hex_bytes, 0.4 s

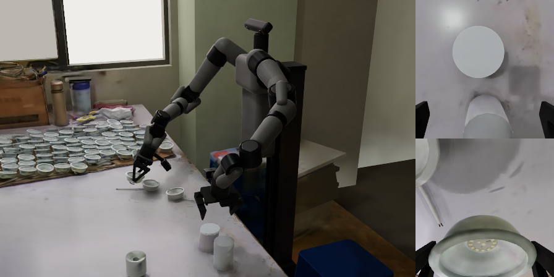R -280 760 1660, -45 88 -17, 12 -13 -98, 73. L 28 705 1265, -8 95 29, 95 -1 30, 89. Camera 849, 0 34 94, 100 0 0

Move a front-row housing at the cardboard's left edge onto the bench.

959A6B79C75D83A6E83E6800800800800800800029
